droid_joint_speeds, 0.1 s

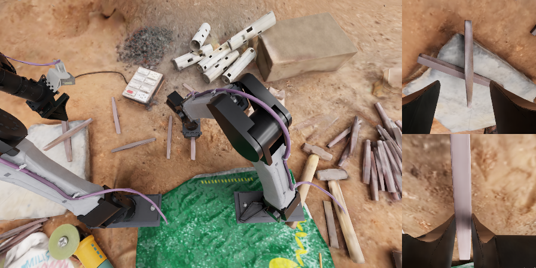R joints 42 132 79 -33 6 42, 282 23 35, 13 -2 -99, 0 -100 2, 19. L joints 39 126 109 -70 12 82, 337 511 190, 16 -14 -98, -68 -73 -1, 63. Camera 51 -1 676, 36 -2 -93, -3 -100 1

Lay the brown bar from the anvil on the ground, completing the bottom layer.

[0.00, -0.01, -0.02, 0.01, 0.02, 0.00, 1.00, 0.00, -0.02, -0.04, 0.05, -0.02, 0.00, 0.28]
